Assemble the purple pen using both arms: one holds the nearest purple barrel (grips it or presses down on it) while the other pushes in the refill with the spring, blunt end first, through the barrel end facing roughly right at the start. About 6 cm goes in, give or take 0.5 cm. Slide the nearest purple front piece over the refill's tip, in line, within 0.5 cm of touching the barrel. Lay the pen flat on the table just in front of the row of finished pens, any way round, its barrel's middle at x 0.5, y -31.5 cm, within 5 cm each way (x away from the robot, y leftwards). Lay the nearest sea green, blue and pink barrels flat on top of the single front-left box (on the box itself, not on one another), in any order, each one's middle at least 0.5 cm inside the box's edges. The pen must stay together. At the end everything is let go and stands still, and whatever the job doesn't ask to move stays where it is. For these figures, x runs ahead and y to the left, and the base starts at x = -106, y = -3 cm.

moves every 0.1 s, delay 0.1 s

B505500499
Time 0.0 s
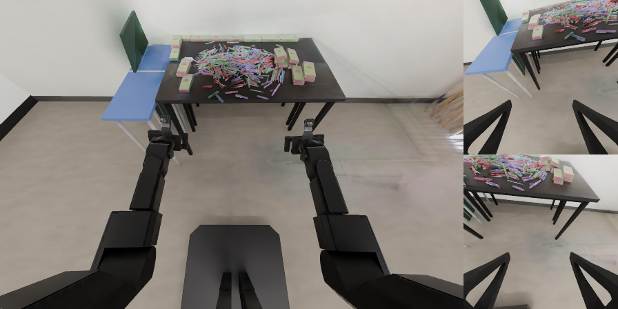C560 R577632348510556582599486497099e581606231 L439629351491553585599516501099e433605234

L498499501 B510499499
L498499501 B515499499
L498499501 B519499499
L498500501 B520499500
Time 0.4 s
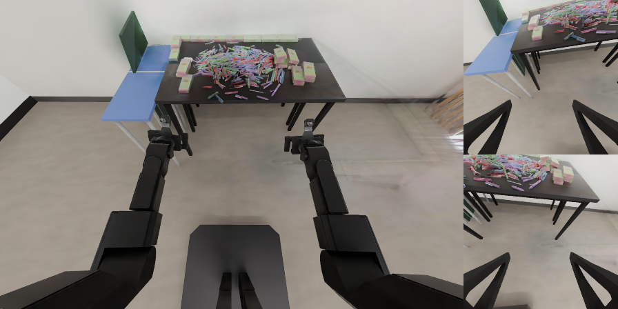C560 R573635354511556582599486497099e577609237 L435632359491552585599516500099e428608241

L498500501 B521498500
L498500500 B520498500
L498499500 B521498500
L498499501 B521498500
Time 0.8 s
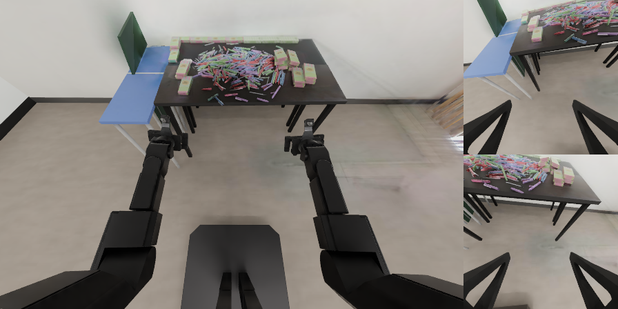C560 R576633349511556582599486497099e579607232 L437630353491552585599516500099e431606235

L498499501 B521498500
L498499501 B521498500
L498500500 B521498500
L498500500 B520498500
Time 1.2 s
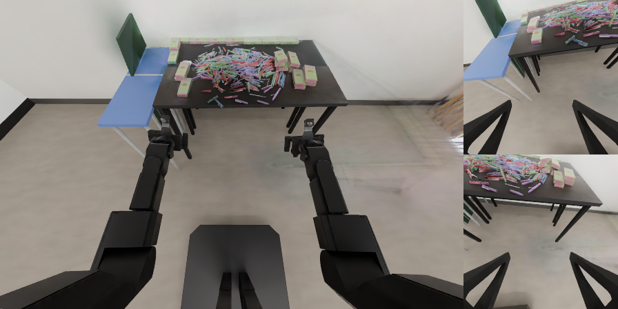C560 R578632348511556582599486496099e581607231 L440630352491552585599516500099e433606235

L498500500 B520497500
L498499501 B520497500
L498499501 B520497500
L498499500 B521498500
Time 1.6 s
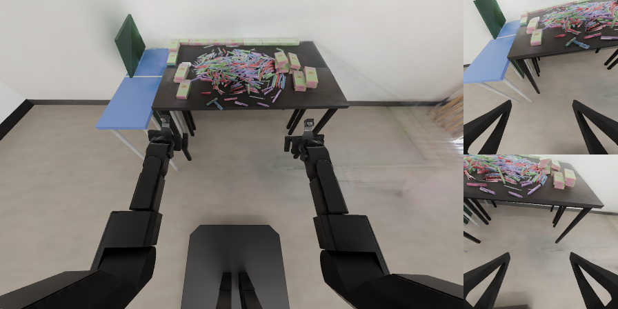C561 R576632348511556582599486496099e579606231 L438629353491552585599516500099e431605235

B521498500
B521498500
L498499501 B521498500
L498500501 B521498500
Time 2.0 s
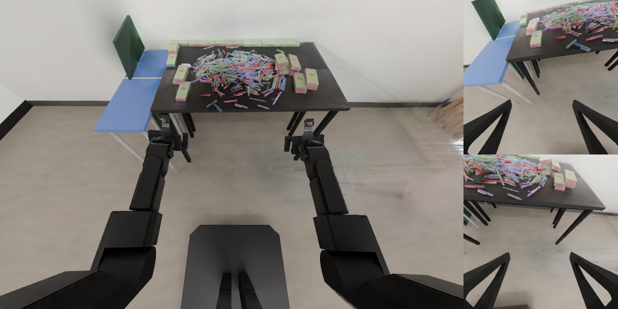C560 R575635348510556582599486498099e580609232 L437632351490552584599516502099e432608233

B521498500
B521498500
B520498500
B520498500
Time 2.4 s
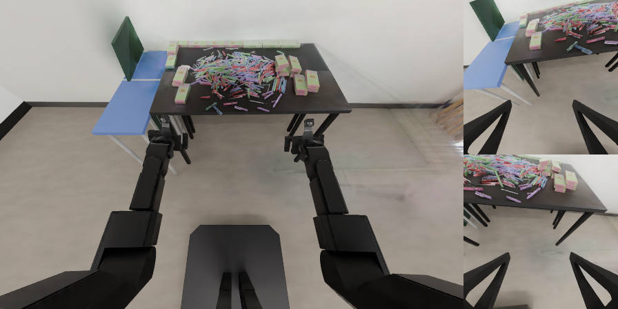C560 R574633347511556582599486496099e577607230 L435630352491552585599516500099e429606234

B520498500
B520498500
B521497500
B521497500
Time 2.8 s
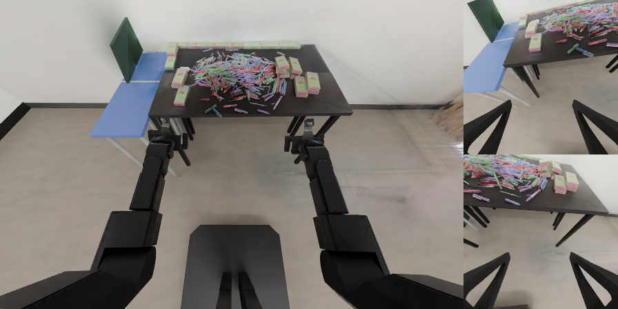C560 R573634350509556582599486498099e579608233 L435631352489552584599516502099e430607234

B521497500
B521498500
B521498500
B521498500
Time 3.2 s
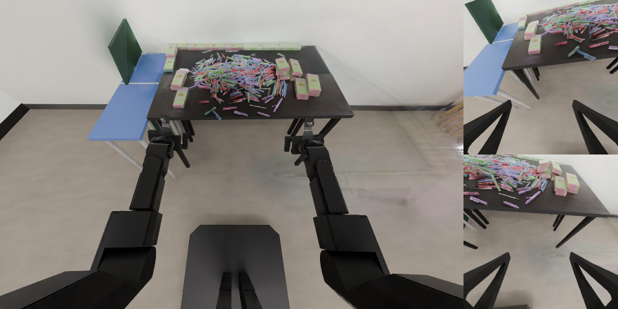C560 R575634348510556582599486497099e579608231 L437631352491552585599516501099e431608234

B521498500
B521498500
B520498500
B520498500
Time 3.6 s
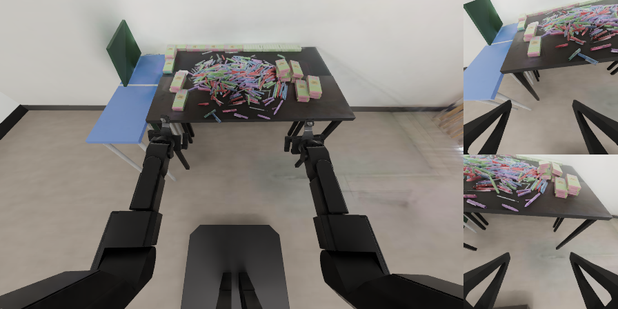C560 R572632349510556582599486497099e577606232 L434629352490553585599516501099e428606234

B520498500
B520498500
B521497500
B521497500
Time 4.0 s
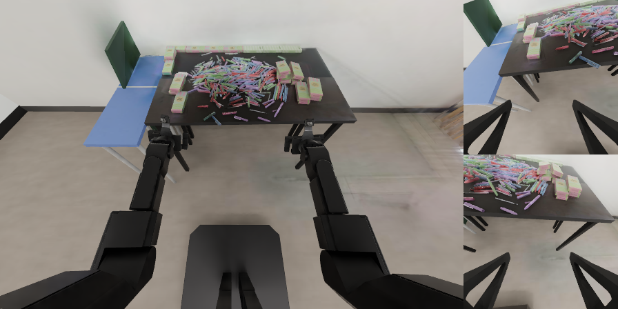C560 R573633350511556582599486497099e577608233 L435631354491553585599516500099e429607236

B521497500
B521498500
B521498500
B521498500
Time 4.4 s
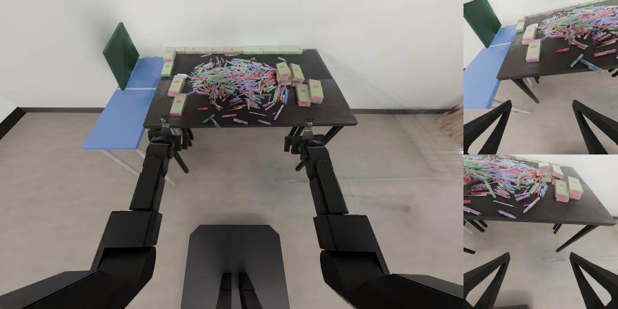C560 R574633351510556582599486498099e579607235 L436630354490553584599516501099e431606236

B521498500
B521498500
B520498500
B520498500
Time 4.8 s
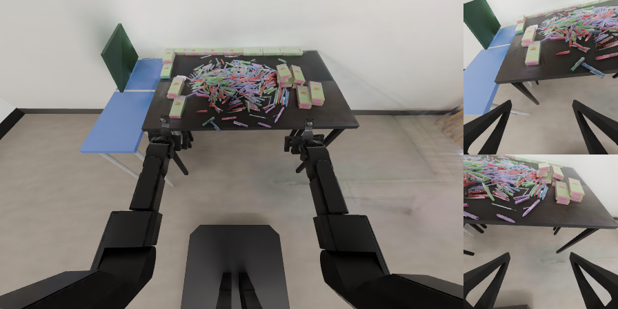C560 R577632350510556582599486497099e581607233 L439630353490553584599516501099e433606235

B520498500
B520498500
B521498500
B521497500
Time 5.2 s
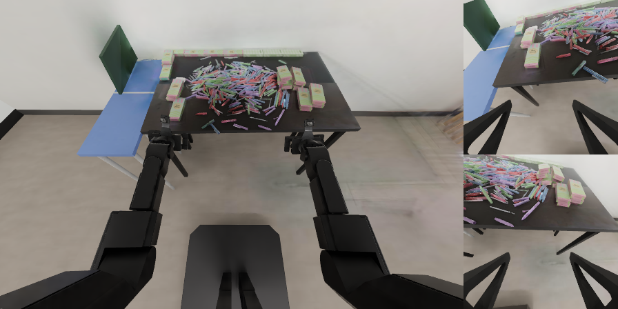C560 R572632347511556582599486497099e576606230 L434629351491553585599516500099e427605233

B521497500
B521497500
B521498500
B521498500
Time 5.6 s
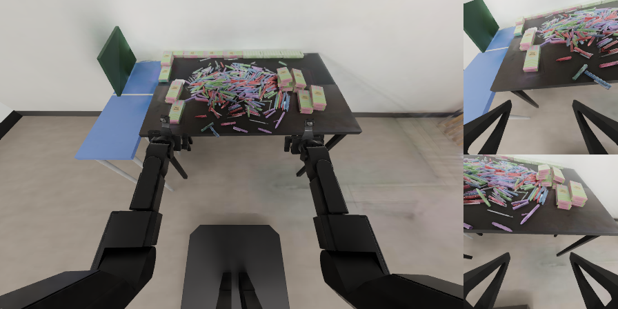C560 R576634349510556582599486497099e580608232 L438632352490553584599516501099e432608234

B521498500
B521498500
B520498500
B520498500
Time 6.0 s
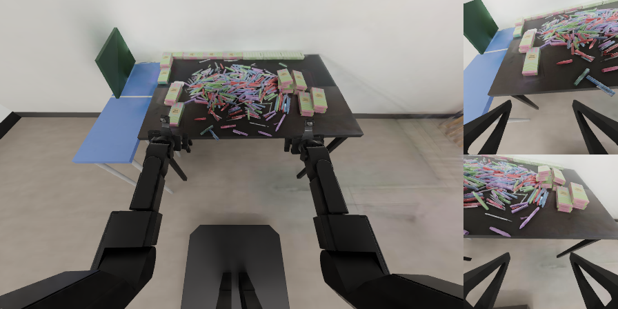C561 R574635350509556582599486499099e581609233 L436632351489553584599516503099e432608233

B520498500
B520498500
B521498500
B521497500
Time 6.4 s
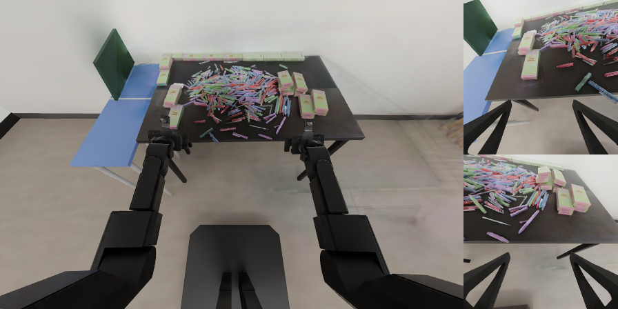C561 R578635348510556582599486497099e582609231 L439632351490553585599516501099e434608234

B521497500
B521497500
B521498500
B521498500
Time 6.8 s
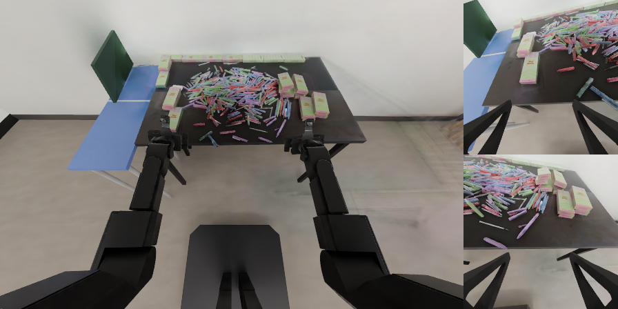C560 R574633351510556582599486497099e578607234 L435630354490553584599516501099e430606236

B521498500
B520498500
B520498500
B520498499
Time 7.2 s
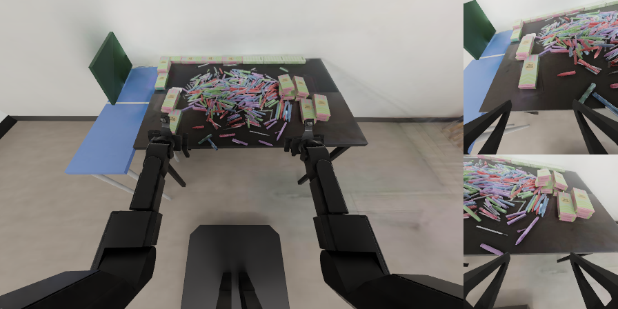C560 R575632347512556582599486495099e577607230 L437630352492553585599516499099e429606235

B520498500
B521498500
B521498500
B521498500
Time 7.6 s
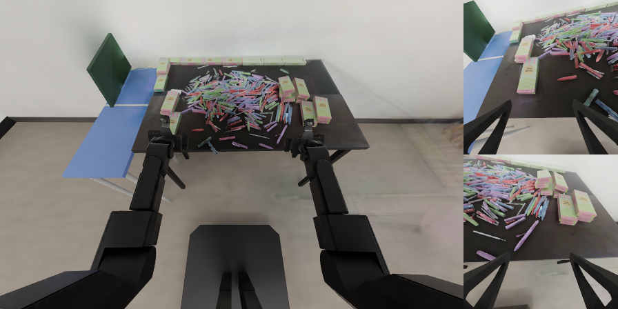C560 R570634350510556582599486498099e575608233 L432631353490553584599516501099e427607235

B521497500
B521497500
B521497500
B521498500
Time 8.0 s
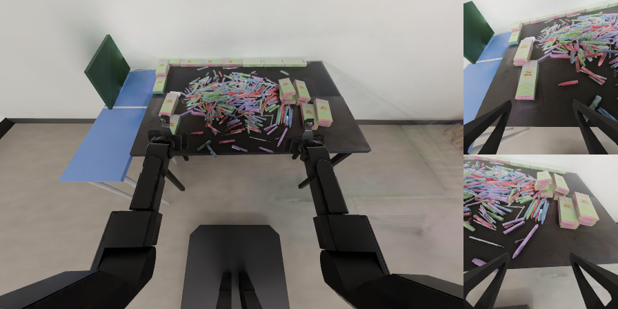C560 R576631351510556582599486498099e580606234 L437629354490553584599516501099e432605236

B521498500
B520498500
B520498500
B520498500
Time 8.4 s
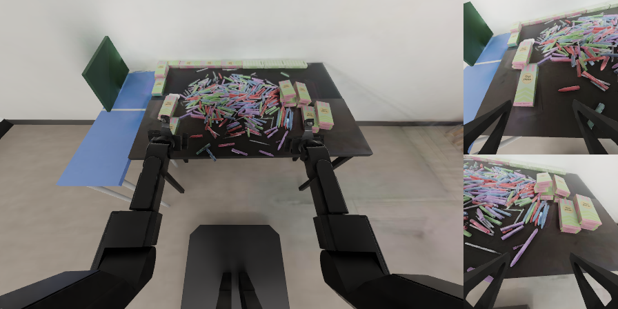C560 R575633352510556582599486497099e579607235 L436630355490553585599516501099e430606237

B520498500
B521498500
B521498500
B521498500
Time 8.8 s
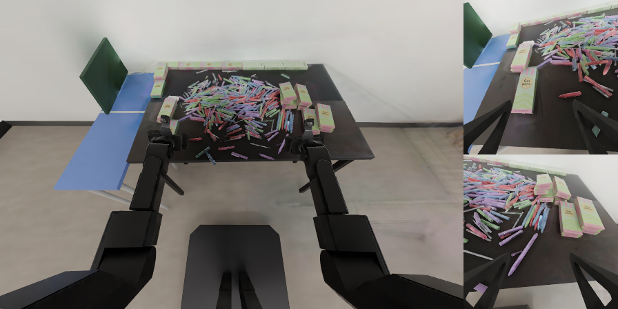C560 R573633350511556582599486497099e577607233 L435630354491553585599516500099e428606236

B521498500
B521497500
B521497500
B521497500
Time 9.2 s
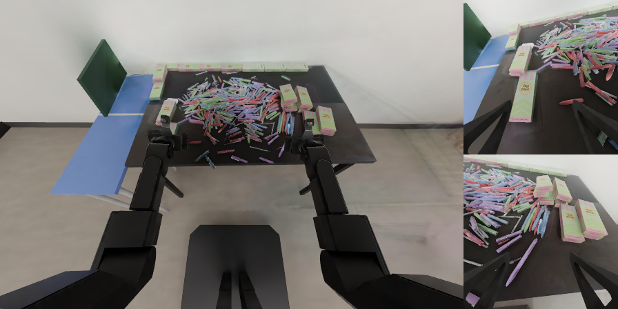C560 R577633349509556582599486499099e583607233 L439630351489553584599516502099e435606233

B520498500
B520498500
B520498500
B520498500
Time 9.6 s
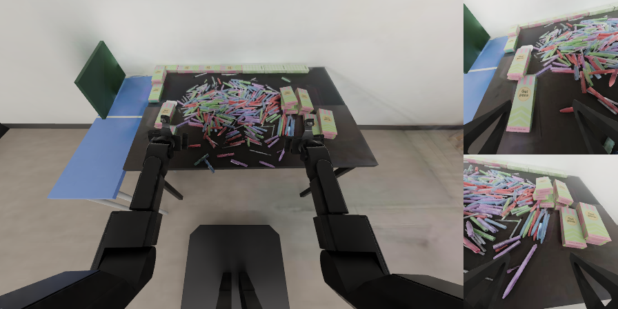C559 R574632350511556582599486497099e577606233 L435629354491553585599516500099e429605236

B521498500
B521498500
B521498500
B521498500
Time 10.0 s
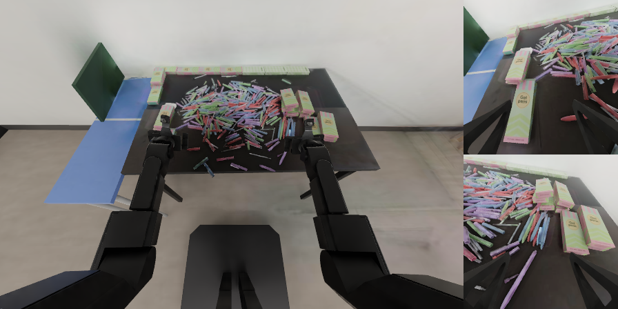C561 R578632346509556582599486498099e583607229 L439630348490553584599516502099e435606230

B521498500
B521497500
B521497500
B520497500
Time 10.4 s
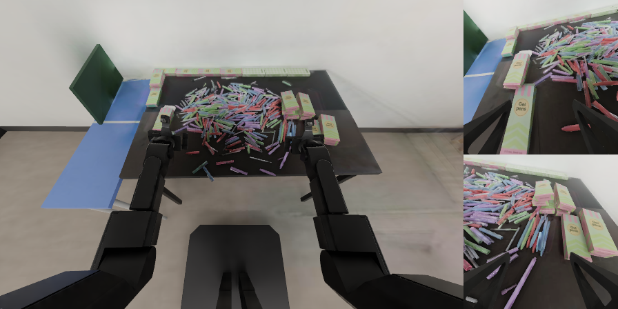C560 R573634346510556582599486497099e577608229 L435631350491553585599516501099e429607232

B520498500
B520498499
B520498500
B521498500
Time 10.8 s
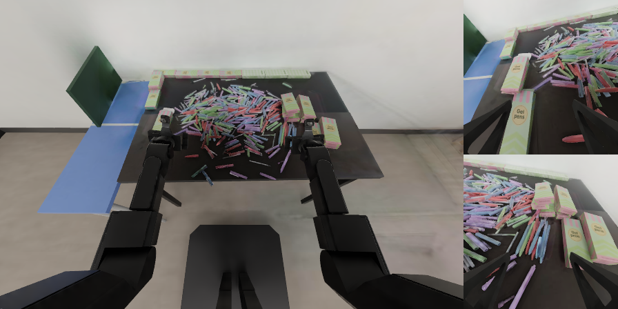C560 R573634349511556582599486496099e576608232 L434631353491553585599516500099e428607236

B521498500
B521498500
B521498500
B521498500
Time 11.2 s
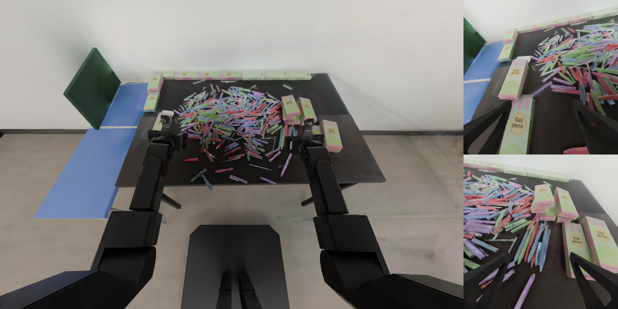C559 R578629350510556582599486497099e583603233 L440626353490553585599516501099e434602236

B516498500
B511498500
B506498500
hold
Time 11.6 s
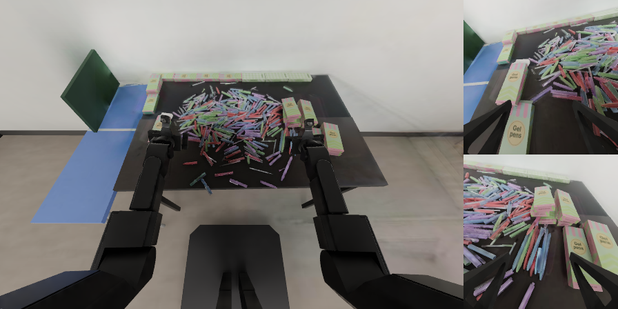C560 R575633349510556582599486497099e579607232 L437631353491553585599516501099e431606235

hold
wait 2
L508500493497507502500
L517501487493513503500
L518498483493516504500
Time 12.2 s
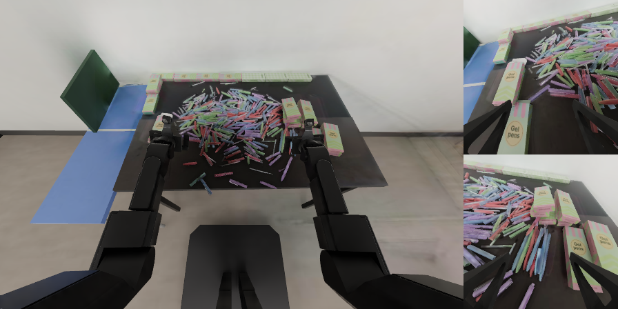C560 R576632347510556582599486497099e580606230 L441631349497558582598518491099e429604232

L519495482494517505500
L520496482494517505500
L521496483494517504500
L521496482493517504500
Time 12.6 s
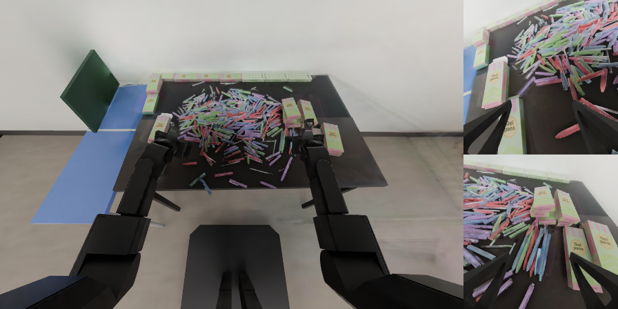C560 R576632347510556582599486497099e580606230 L449631342512566574592521466099e422602231

L520496482493516505500
L520495483494516505460
L522495484494517504460
L521495485494517504460
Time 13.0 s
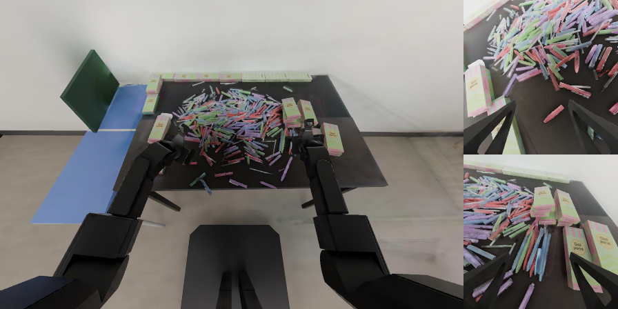C560 R576632347510556582599486497099e580606230 L457633333523576560580520444065e417599232

L520493488495517504470
L521491489495517504485
L520492488495517504500
L520493488495517504500
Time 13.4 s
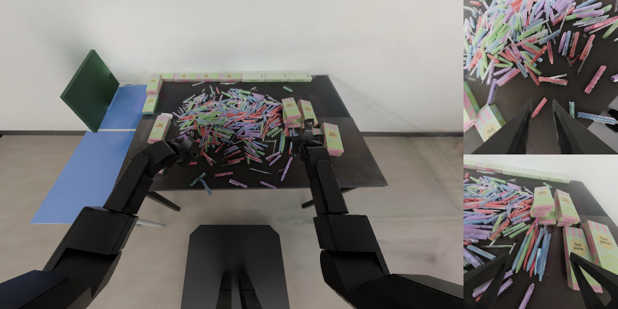C560 R576632347510556582599486497099e580606230 L465634326532584544564516425033e413596237

L520494487494517504500
L521494487494517504500
L520496487494516504500
L519498487494516504500
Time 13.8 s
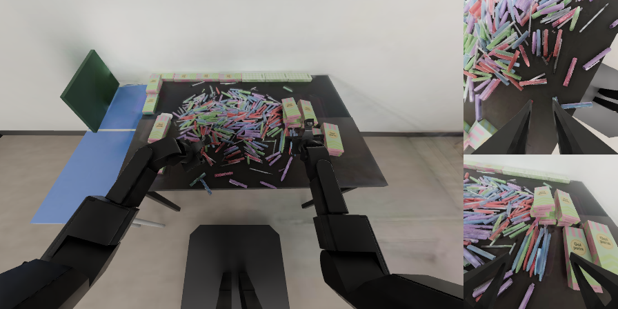C560 R576632347510556582599486497099e580606230 L474633319536589528543510410033e412594243

L518500486493516504500
L518502487492516504500
L519504488493516504500
L518511494496510503500
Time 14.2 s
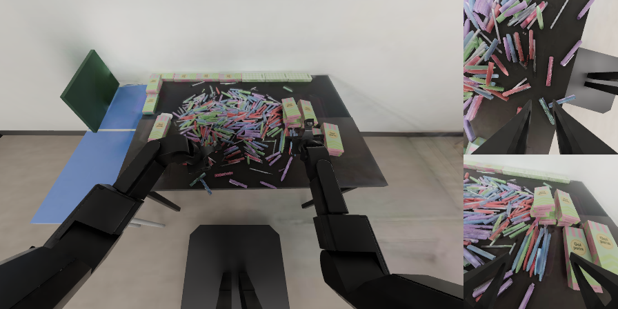C560 R576632347510556582599486497099e580606230 L480634312534593510521502402033e413593250

L519515498498505501500e506497516
L518516497498503500500e505498512
L511512499499503501500
L506507502
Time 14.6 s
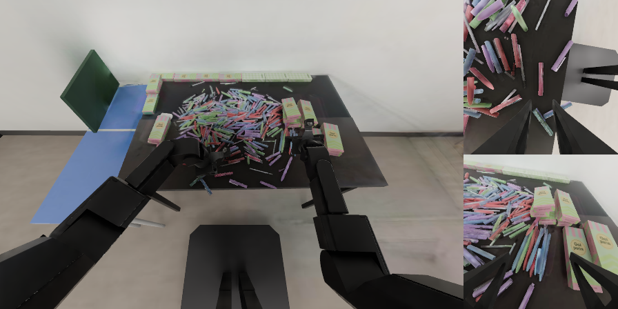C560 R576632347510556582599486497099e580606230 L485640311534594505516500401033e415592255

L508506501
L509505501
L508506501
L508506501
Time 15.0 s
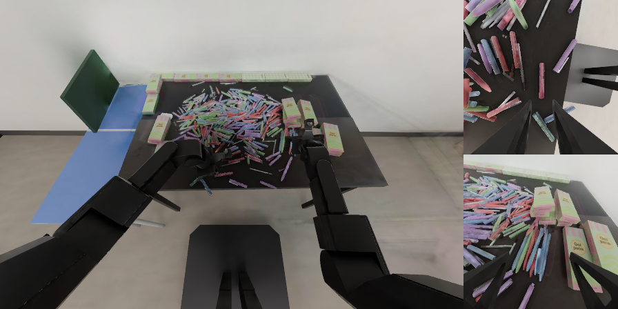C560 R576632347510556582599486497099e580606230 L487642311534594505516500401033e416592255

L508506501
L508505501
L506502501
L505500501
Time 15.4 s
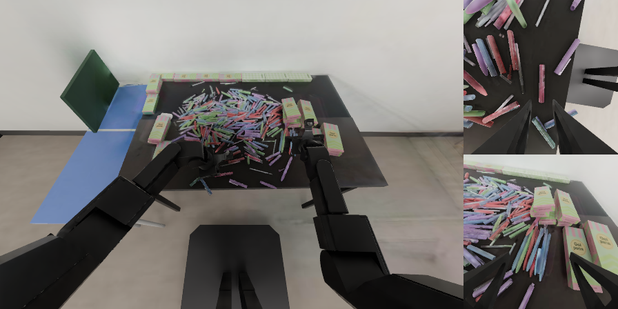C560 R576632347510556582599486497099e580606230 L488645311534594505516499401033e417593256

L505498501
L505498501
L505498501
L505498501
L505498501
L504498502
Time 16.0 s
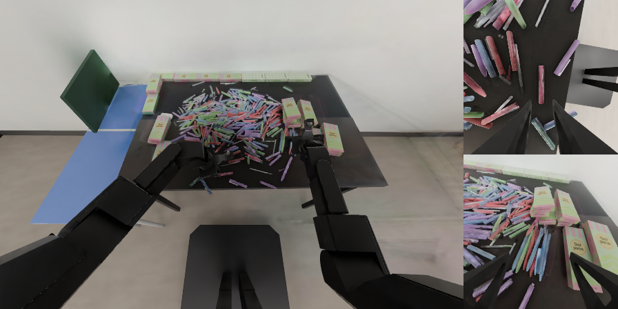C560 R576632347510556582599486497099e580606230 L489645311534594505516499401033e417593256

L501499502
hold
hold
hold
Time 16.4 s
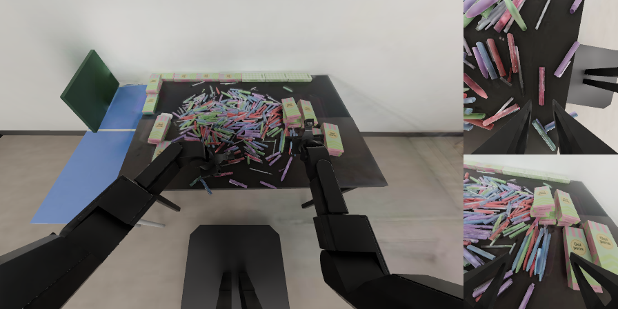C560 R576632347510556582599486497099e580606230 L489644311534594505516500401033e419593256

L506506501
L512512501
L512509499
L509509499
L504509502
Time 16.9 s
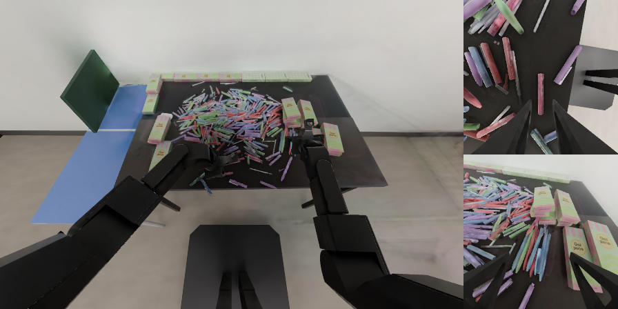C560 R576632347510556582599486497099e580606230 L493649312534594506515500401033e421594257

L506511500
L506508500
L504504500
L501504501
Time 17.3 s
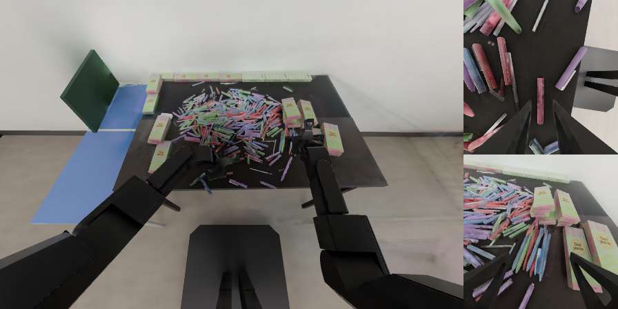C560 R576632347510556582599486497099e580606230 L494652312534594505515500401033e423595258

L500505501
L501507500
L501507500
L501506500
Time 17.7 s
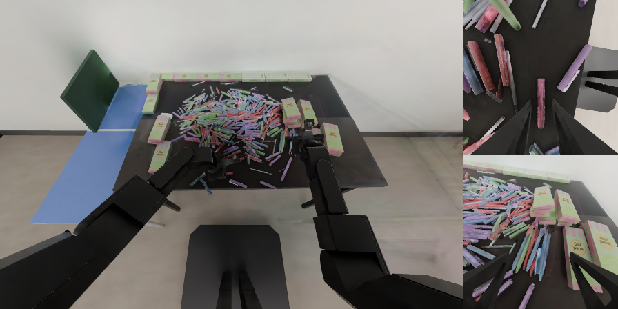C560 R576632347510556582599486497099e580606230 L494654312534594505515500401033e423595258

L501502500
L500500501
hold
hold
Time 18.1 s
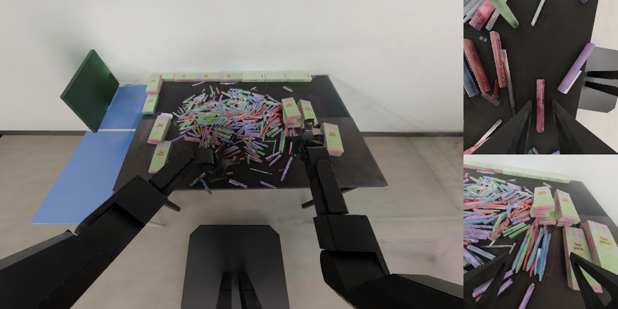C560 R576632347510556582599486497099e580606230 L494655312534594505515500401033e424595258

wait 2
L501499500500500500494
L501499500500500500494
L501499500500500500488
L500499500500500500488
L500499500500500500488
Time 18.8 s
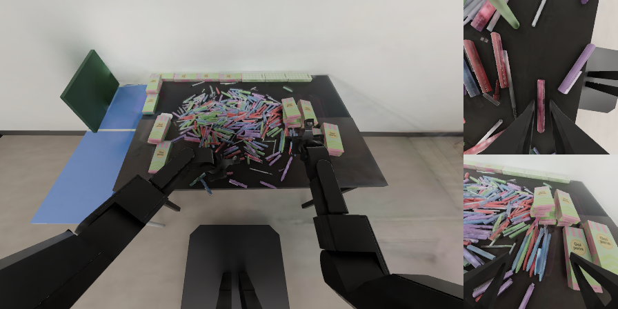C560 R576632347510556582599486497099e580606230 L494655312534594505515500401015e424595258

L500499500500500500490
L500499500500500500492
L500499500500500500494
L500500500500500500495
